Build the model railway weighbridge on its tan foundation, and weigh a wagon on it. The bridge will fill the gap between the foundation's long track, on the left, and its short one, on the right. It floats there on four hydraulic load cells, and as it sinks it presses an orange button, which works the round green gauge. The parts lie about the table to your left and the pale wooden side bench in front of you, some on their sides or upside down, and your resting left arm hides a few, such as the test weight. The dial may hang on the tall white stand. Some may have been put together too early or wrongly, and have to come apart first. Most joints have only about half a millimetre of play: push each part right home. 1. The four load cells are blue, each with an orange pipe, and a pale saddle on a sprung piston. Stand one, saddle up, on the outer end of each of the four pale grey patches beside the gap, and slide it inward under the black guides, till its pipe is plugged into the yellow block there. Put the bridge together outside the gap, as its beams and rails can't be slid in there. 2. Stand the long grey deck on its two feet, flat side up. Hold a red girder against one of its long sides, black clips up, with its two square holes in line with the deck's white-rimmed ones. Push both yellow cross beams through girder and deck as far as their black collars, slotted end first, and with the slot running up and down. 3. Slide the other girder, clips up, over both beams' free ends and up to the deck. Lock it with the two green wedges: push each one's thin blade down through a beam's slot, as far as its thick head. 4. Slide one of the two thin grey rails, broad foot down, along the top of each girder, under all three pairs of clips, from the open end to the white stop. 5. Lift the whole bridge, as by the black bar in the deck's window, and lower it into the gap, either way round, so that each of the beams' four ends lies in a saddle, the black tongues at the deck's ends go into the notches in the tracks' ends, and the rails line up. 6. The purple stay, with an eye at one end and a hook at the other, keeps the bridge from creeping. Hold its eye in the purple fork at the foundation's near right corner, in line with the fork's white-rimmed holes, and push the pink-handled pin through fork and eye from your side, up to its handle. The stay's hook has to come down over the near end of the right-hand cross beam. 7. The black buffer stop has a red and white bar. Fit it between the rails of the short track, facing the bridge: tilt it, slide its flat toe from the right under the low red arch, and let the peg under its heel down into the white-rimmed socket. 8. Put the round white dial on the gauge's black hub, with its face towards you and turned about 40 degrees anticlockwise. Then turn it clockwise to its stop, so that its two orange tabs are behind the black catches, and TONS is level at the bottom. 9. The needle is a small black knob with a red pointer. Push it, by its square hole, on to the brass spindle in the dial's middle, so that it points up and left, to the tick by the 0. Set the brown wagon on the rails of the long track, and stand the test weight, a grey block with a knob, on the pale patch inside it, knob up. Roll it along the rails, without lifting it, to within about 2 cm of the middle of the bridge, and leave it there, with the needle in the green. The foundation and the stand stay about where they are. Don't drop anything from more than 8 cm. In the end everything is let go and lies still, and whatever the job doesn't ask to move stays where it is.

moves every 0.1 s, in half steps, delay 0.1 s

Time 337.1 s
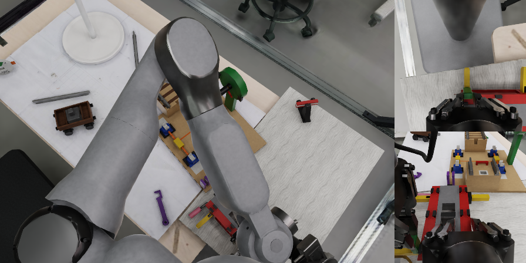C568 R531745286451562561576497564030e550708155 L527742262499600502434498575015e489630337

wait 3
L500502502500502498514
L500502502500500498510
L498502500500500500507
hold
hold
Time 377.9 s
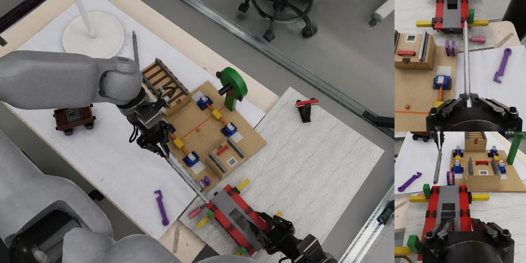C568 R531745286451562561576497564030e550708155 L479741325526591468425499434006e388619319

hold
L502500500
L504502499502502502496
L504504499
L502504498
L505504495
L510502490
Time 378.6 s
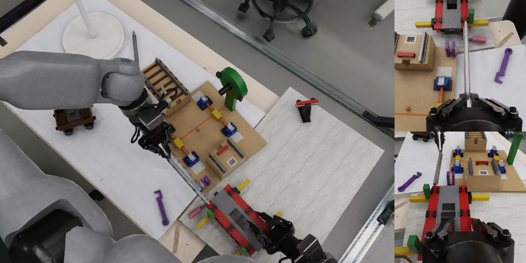C568 R531745286451562561576497564030e550708155 L480742325526591469424499435006e388620320

L510500486
L508500486
L509500490
L507500491
L507500491
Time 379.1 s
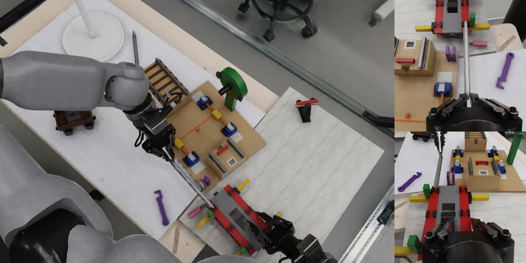C568 R531745286451562561576497564030e550708155 L482742322526591469424499435006e390619322

L508500488
L505500493
hold
hold
hold
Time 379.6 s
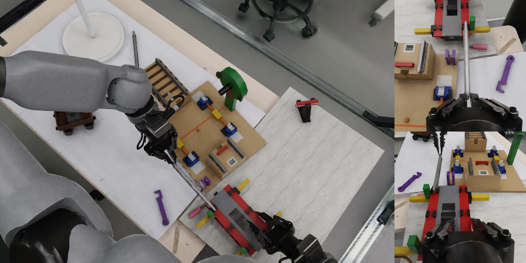C568 R531745286451562561576497564030e550708155 L483742321526591469424499435006e392618323

hold
L502500498
L501500496
L512500486
L522500474
L527500467
L525500467
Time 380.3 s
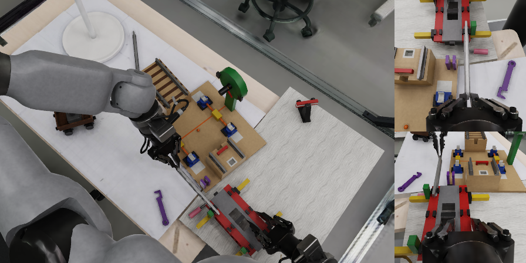C568 R531745286451562561576497564030e550708155 L487742317526592469425499434006e394616325

L515500481
L513500482
L515500481
L515500479
L508500488
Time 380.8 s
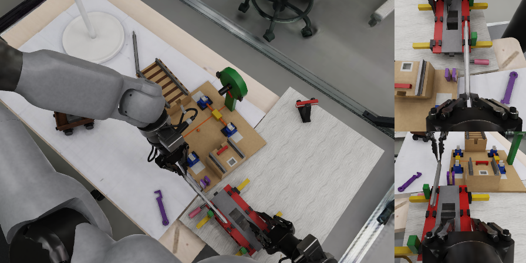C568 R531745286451562561576497564030e550708155 L491742312526592469425499434006e399614328

L507500491
L509500490
L508500488
L506500489
L507500491
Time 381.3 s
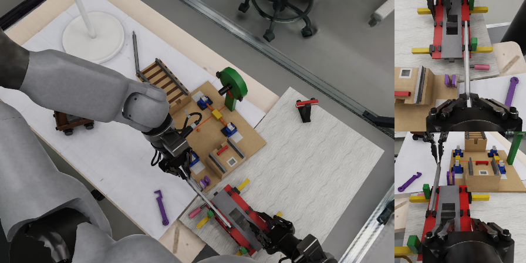C568 R531745286451562561576497564030e550708155 L493742310526592469425499434006e402613330

L509500490
L507500493
L501500496
hold
hold
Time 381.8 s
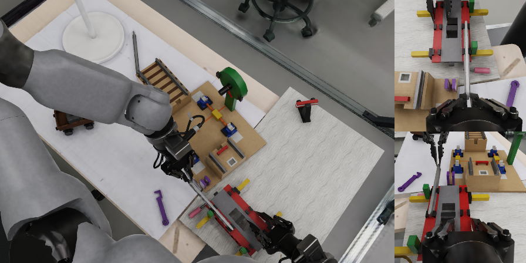C568 R531745286451562561576497564030e550708155 L495742308526592469424499434006e404613331

hold
L500500498
L501500496
L511500484
L524500474
L527500467
L527500467
L527500467
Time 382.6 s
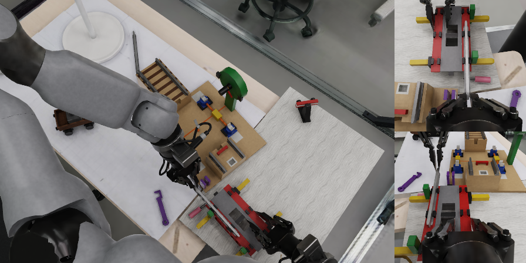C568 R531745286451562561576497564030e550708155 L499742303526592469425499434006e409612334

L527500469
L517500481
L513500484
L517500481
L517500479
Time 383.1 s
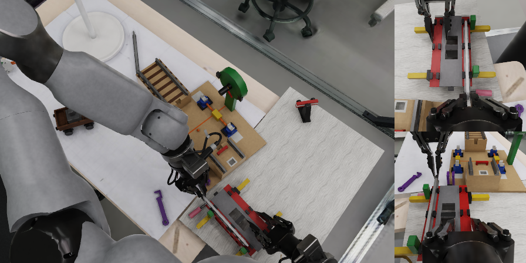C568 R531745286451562561576497564030e550708155 L504742297526592469425499434006e416612337

L510500488
L509500490
L509500490
L508500488
L509500490
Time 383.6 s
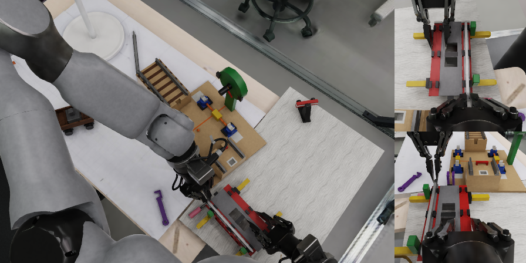C568 R531745286451562561576497564030e550708155 L507742294526592469425499434006e420612339

L509500490
L509500490
L507500493
L503500495
hold
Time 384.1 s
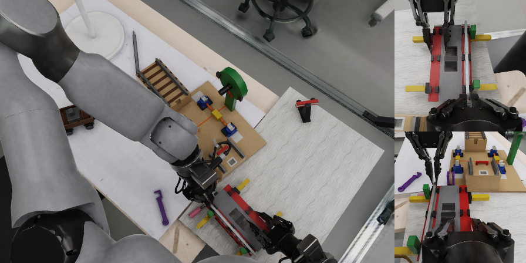C568 R531745286451562561576497564030e550708155 L508742292525592469425499434006e423613340

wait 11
L502498498500500498514
L502498498500500498510
L500500498500500500507
hold
hold
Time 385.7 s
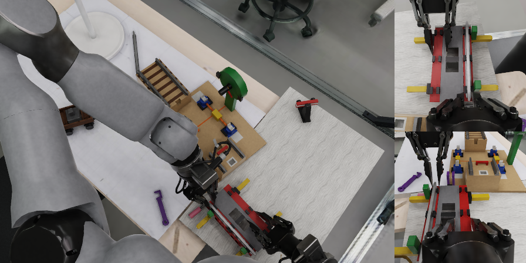C568 R531745286451562561576497564030e550708155 L509742292526592470425500434014e422612339

hold
L492480503
L486460511
L489446530
L486444537
L485440545
L486436549
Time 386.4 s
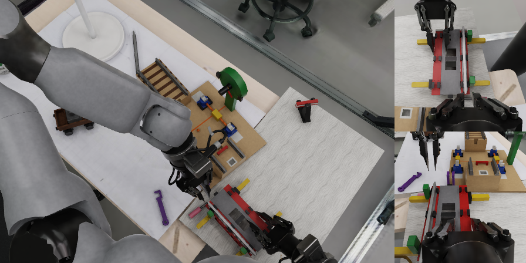C568 R531745286451562561576497564030e550708155 L504731296525591468424498435014e411609334

L496460535
L503488520
L501500508
L501500506
L501500506
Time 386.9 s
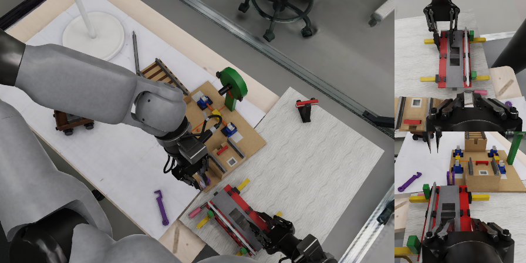C568 R531745286451562561576497564030e550708155 L503725300526591469424499435014e403608329

L501500506
L501500506
L501500504
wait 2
L503498506500496500500e498500498
L510496521500490498500e493498495
L517494540501480494500e486498490
